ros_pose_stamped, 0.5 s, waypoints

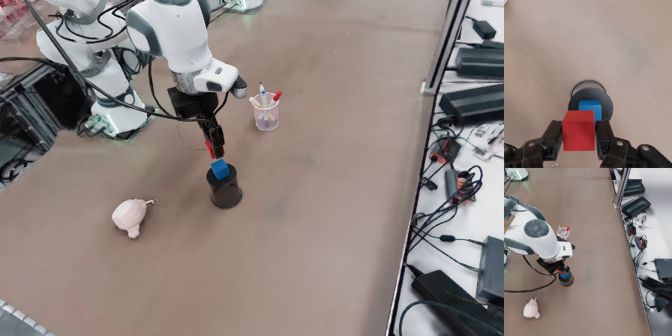R 504 -159 185, 1 -1 -100, 80 -61 2, 35. Camera 902 -625 751, -36 57 -74, 90 43 -11
pose: {position: {x: 0.5037, y: -0.1589, z: 0.1852}, orientation: {x: 0.896, y: 0.444, z: 0.002, w: 0.009}}
gripper: {position: 0.0354}

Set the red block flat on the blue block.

pose: {position: {x: 0.5087, y: -0.1759, z: 0.1932}, orientation: {x: 0.883, y: 0.469, z: -0.002, w: -0.001}}
gripper: {position: 0.0000}
